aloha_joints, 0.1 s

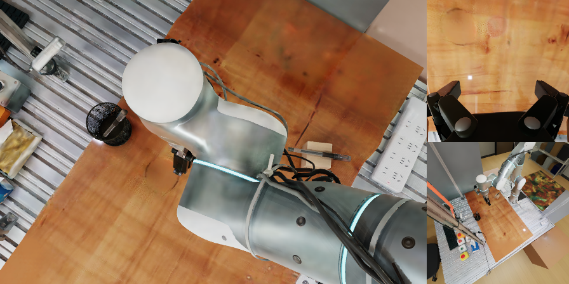R joints 5 -7 6 125 -4 38 7, 466 -33 162, -5 -4 -100, 10 -99 4, 93. Camera 350 87 1069, 10 -15 -98, -84 -55 0
[0.081, -0.118, 0.104, 2.185, -0.064, 0.667, 0.119, 1.00]

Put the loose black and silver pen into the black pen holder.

[0.025, -0.093, 0.054, 2.331, -0.122, 0.654, -0.077, 1.00]
